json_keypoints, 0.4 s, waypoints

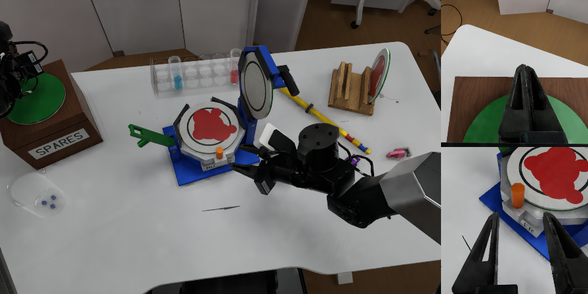R 342 -44 127, 51 75 -42, 83 -56 0, 39. L 597 404 170, 76 29 -58, 36 -93 1, 0. Camera 72 32 721, 45 -6 -89, -13 -99 0
{"right": {"points": [280.4, -133.9, 178.1, 317.3, -27.4, 127.3, 366.0, -60.6, 127.3]}, "left": {"points": [506.1, 368.6, 240.2, 600.8, 394.4, 170.4, 593.5, 413.1, 170.3]}}

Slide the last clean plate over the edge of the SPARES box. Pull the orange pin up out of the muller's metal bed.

{"right": {"points": [284.7, -125.3, 174.2, 323.6, -19.9, 123.8, 369.1, -51.0, 124.1]}, "left": {"points": [505.6, 366.7, 232.5, 600.3, 392.3, 162.6, 593.0, 411.0, 162.5]}}
